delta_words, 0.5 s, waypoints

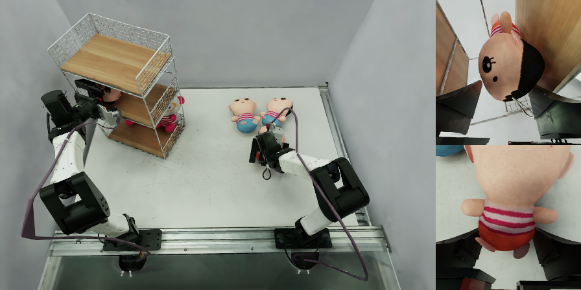R 208 936 481, 9 78 61, 99 2 -17, 86. L -424 653 607, 34 24 91, -12 97 -21, 86. Camera 968, 0 86 51, 100 0 0

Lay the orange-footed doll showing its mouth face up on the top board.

R right 8 down 5 near 3 cw 1 tipright 2 close 1 L left 3 down 16 near 18 tipnear 2 tipright 1 open 1
